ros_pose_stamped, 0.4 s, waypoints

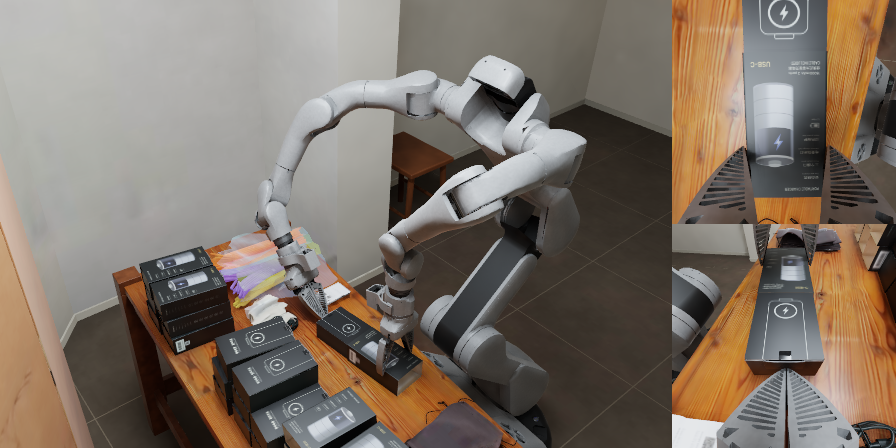R 394 -194 35, -12 63 -76, 98 18 0, 0. L 344 70 60, 0 0 -100, -98 -18 0, 102. Base. Head 0 49. Camera 1181 1016 1353, -47 -68 -56, -82 57 0
right_pose: {position: {x: 0.3936, y: -0.1943, z: 0.0355}, orientation: {x: -0.601, y: -0.721, z: -0.219, w: 0.264}}
right_gripper: {position: 0.0000}
left_pose: {position: {x: 0.3436, y: 0.0697, z: 0.0595}, orientation: {x: -0.769, y: 0.640, z: 0.002, w: 0.001}}
left_gripper: {position: 0.1015}
base: {forward: 0.0000, left: 0.0000, turn_left: 0.000}
head: {pan: 0.000, tilt: 0.860}

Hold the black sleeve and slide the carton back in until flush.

right_pose: {position: {x: 0.3909, y: -0.1770, z: 0.0352}, orientation: {x: -0.603, y: -0.722, z: -0.221, w: 0.260}}
left_pose: {position: {x: 0.3436, y: 0.0699, z: 0.0599}, orientation: {x: -0.769, y: 0.639, z: 0.008, w: 0.003}}
left_gripper: {position: 0.0995}
base: {forward: -0.0002, left: -0.0003, turn_left: -0.001}
head: {pan: 0.000, tilt: 0.855}
